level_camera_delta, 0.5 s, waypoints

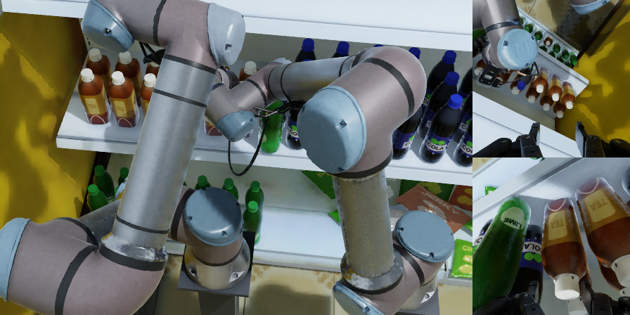R 20 1124 1001, 40 72 57, -82 0 57, 54. L -190 755 846, -22 88 43, -89 0 -47, 45. Camera 1792, 0 82 57, 100 0 0

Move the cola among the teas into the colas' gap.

R409435460512486493499 L500500500500500500501
